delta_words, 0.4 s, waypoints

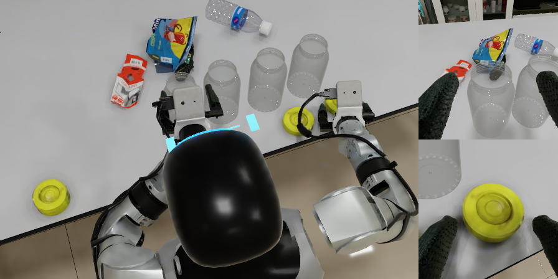R 295 944 663, 10 54 83, 99 -13 -4, 74. L -43 792 587, -17 22 96, 98 1 17, 73. Camera 967, 0 85 52, 100 0 0

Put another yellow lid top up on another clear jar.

R right 1 up 13 near 4 tipaway 11 cw 3 tipleft 7 open 1 L left 126 down 48 near 70 tipnear 5 ccw 9 tipright 3 open 1
